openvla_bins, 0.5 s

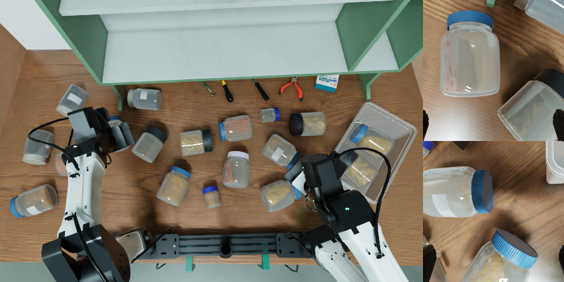R 275 104 764, 11 -15 98, 78 62 1, 92. L -303 -11 825, -9 -16 98, 93 -35 2, 92. Camera 916, -2 -35 -94

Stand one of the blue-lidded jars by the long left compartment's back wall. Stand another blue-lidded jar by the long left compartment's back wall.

113 143 132 74 111 170 255 113 114 144 77 137 125 255
